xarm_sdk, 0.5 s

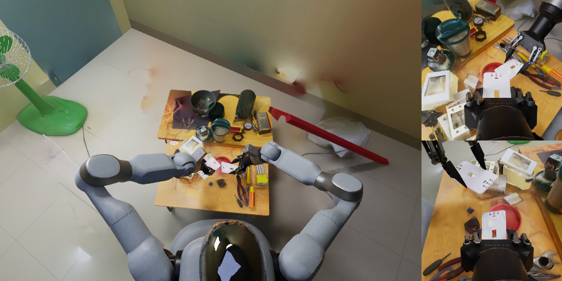R 503 -73 69, 6 58 -81, 98 -20 -7, 61. L 486 42 144, 32 -39 -87, -76 -65 1, 66. Camera -20 40 1352, 48 0 -88, -2 -100 -1
right.set_servo_cartesian([503.0, -72.9, 69.3, -175.0, -35.3, 75.4])
right.set_gripper_position(507)
left.set_servo_cartesian([485.9, 42.1, 144.0, 179.6, -30.0, -49.6])
left.set_gripper_position(554)

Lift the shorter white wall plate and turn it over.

right.set_servo_cartesian([492.5, -115.5, 108.7, -162.0, -46.2, 60.9])
right.set_gripper_position(169)
left.set_servo_cartesian([485.7, 42.0, 143.8, 179.6, -30.0, -49.7])
left.set_gripper_position(210)
